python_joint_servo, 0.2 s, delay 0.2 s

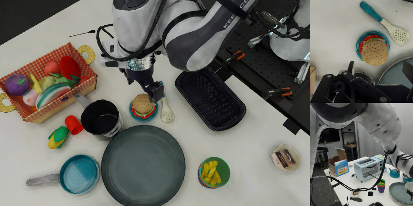R joints -8 21 -10 -120 6 142 -27, 556 -171 120, -1 0 -100, -10 100 0, 88. Camera 764 124 756, -30 -34 -89, -76 65 1
arm.servo_j([-0.132, 0.368, -0.169, -2.096, 0.110, 2.478, -0.475])
arm.gripper.move(0.088)

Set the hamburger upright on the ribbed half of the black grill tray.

arm.servo_j([-0.139, 0.457, -0.151, -2.092, 0.131, 2.560, -0.482])
